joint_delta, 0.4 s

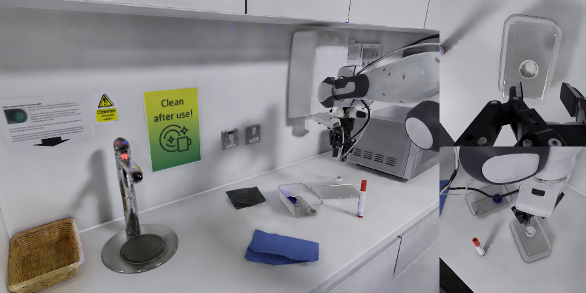R joints 1 38 -42 -74 25 104 77, 635 -335 151, 0 -2 -100, 89 -46 1, 50. Camera 132 642 533, 75 -58 -31, -61 -79 -2

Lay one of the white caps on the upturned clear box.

R494497504503500487498501
